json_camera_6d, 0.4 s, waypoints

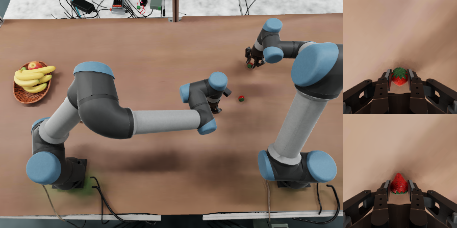R 465 -293 1188, 2 37 93, 64 71 -30, 30. L 197 -27 1085, 3 38 93, 67 68 -29, 28. Camera 1033, -2 -37 -93
{"right": {"position": [0.465, -0.293, 1.188], "rotation": [0.770, -0.596, 0.226, 0.638, 0.710, -0.299], "gripper": 0.030}, "left": {"position": [0.197, -0.027, 1.085], "rotation": [0.738, -0.632, 0.236, 0.674, 0.677, -0.294], "gripper": 0.028}}

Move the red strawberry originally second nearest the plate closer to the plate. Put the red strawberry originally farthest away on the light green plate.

{"right": {"position": [0.465, -0.293, 1.188], "rotation": [0.770, -0.598, 0.224, 0.638, 0.710, -0.298], "gripper": 0.000}, "left": {"position": [0.195, -0.028, 1.085], "rotation": [0.739, -0.632, 0.234, 0.674, 0.680, -0.288], "gripper": 0.000}}
